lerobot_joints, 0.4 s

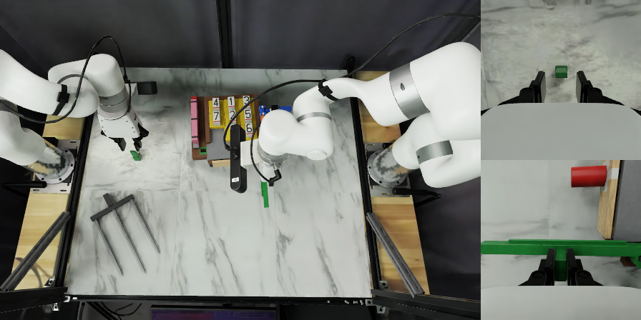R joints 6 -5 -38 5 43 -2, -46 -140 114, -4 0 -100, 100 6 -4, 12. L joints 23 -23 -18 -20 51 -52, 45 276 86, -26 0 -97, 2 100 0, 39. Camera -317 -66 991, 33 1 -94, 1 -100 0
{"right_j1.pos": 5.9, "right_j2.pos": -5.3, "right_j3.pos": -38.0, "right_j4.pos": 4.7, "right_j5.pos": 42.8, "right_j6.pos": -2.4, "right_grip.pos": 14, "left_j1.pos": 22.7, "left_j2.pos": -23.4, "left_j3.pos": -18.3, "left_j4.pos": -19.6, "left_j5.pos": 51.4, "left_j6.pos": -52.4, "left_grip.pos": 43}

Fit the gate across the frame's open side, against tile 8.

{"right_j1.pos": 5.7, "right_j2.pos": -2.6, "right_j3.pos": -40.9, "right_j4.pos": 4.5, "right_j5.pos": 42.7, "right_j6.pos": 6.1, "right_grip.pos": 9, "left_j1.pos": 22.7, "left_j2.pos": -23.4, "left_j3.pos": -18.3, "left_j4.pos": -19.6, "left_j5.pos": 51.4, "left_j6.pos": -52.4, "left_grip.pos": 44}
